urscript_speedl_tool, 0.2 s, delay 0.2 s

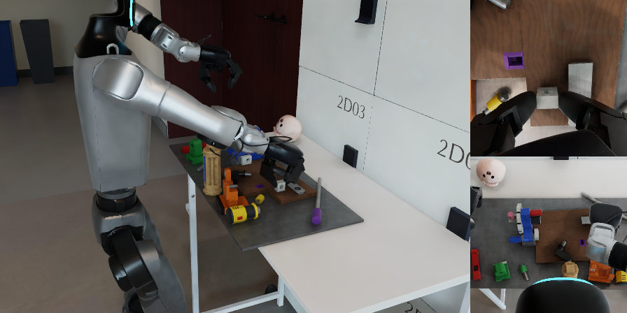R 114 478 930, -4 100 8, 92 0 40, 20, tips -15 71 126, -15 100 124, -50 44 59. L -33 314 1206, 17 99 2, 98 -17 12, 36, tips 11 61 124, 12 105 130, 46 41 54. Camera 514, 0 40 92, 100 -1 0

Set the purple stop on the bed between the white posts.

speedl(in_tool([-0.015, 0.006, -0.005, -0.06, -0.03, 0.05]), a=5) # right
rq_move(147) # right
set_thumb([-0.003, -0.018, 0.005]) # right
set_index([-0.003, 0.009, 0.002]) # right
set_middle([0.000, 0.000, 0.000]) # right
speedl(in_tool([0.000, 0.000, 0.000, 0.00, 0.00, 0.00]), a=5) # left
rq_move(148) # left
set_thumb([0.000, 0.000, 0.000]) # left
set_index([0.000, 0.000, 0.000]) # left
set_middle([0.000, 0.000, 0.000]) # left
